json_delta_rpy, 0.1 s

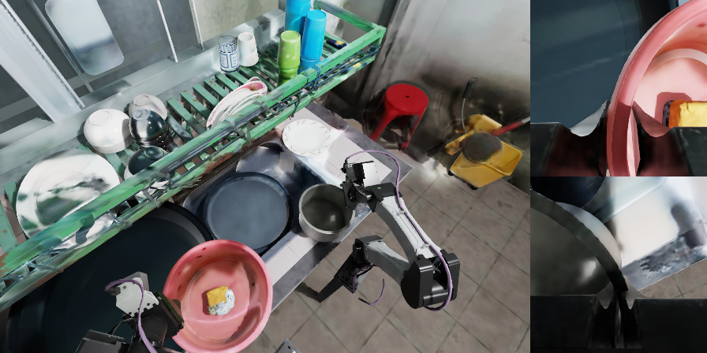R 156 -338 82, 40 -27 -88, -58 -81 -1, 2. L 290 279 270, 60 -45 -66, -40 -88 24, 20. Camera 72 188 966, 37 -39 -84, -73 -68 0

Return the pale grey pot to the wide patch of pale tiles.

{"right": {"position": {"x": 2.5, "y": -1.7, "z": 12.5}, "rotation": {"roll": -0.4, "pitch": -0.6, "yaw": 0.2}, "grip": 0.00}, "left": {"grip": 0.00}}
